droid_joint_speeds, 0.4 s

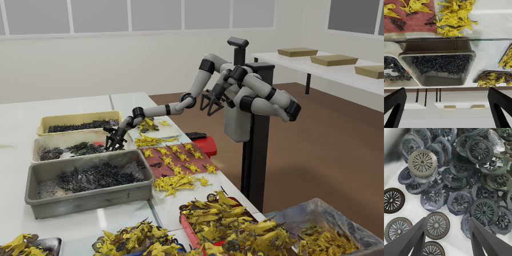R joints -25 -17 16 -60 -47 33 -40, 683 -117 49, 62 28 -74, 49 -87 8, 47. L joints 52 81 115 -139 22 -68 -90, 274 252 337, 56 2 -83, 0 100 2, 89. Camera 854 1709 825, -31 -89 -34, -94 33 0

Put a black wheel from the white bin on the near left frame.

[-0.04, 0.00, 0.07, 0.21, 0.02, -0.15, 0.10, 0.46, 0.00, 0.00, 0.00, 0.00, 0.00, 0.00, 0.00, 0.01]
